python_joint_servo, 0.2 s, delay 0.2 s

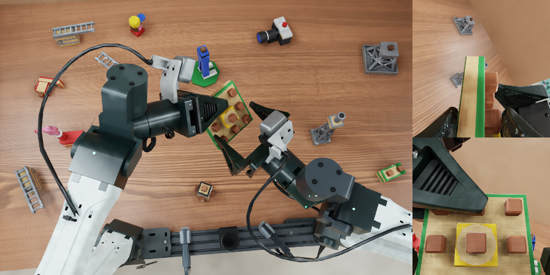R joints 62 42 34 5 22 3, 201 -17 317, 77 64 -3, 64 -77 -6, 94. L joints -22 61 63 -31 45 -30, 236 21 336, 33 -87 -36, -50 -48 72, 27. Camera -4 50 883, 31 -1 -95, -7 -100 -1
right.servo_j([1.082, 0.738, 0.602, 0.085, 0.376, 0.061])
right.gripper.move(0.094)
left.servo_j([-0.388, 1.060, 1.092, -0.534, 0.783, -0.526])
left.gripper.move(0.027)

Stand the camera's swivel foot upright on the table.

right.servo_j([1.063, 0.771, 0.622, 0.123, 0.345, 0.056])
right.gripper.move(0.095)
left.servo_j([-0.388, 1.060, 1.091, -0.533, 0.784, -0.526])
left.gripper.move(0.011)
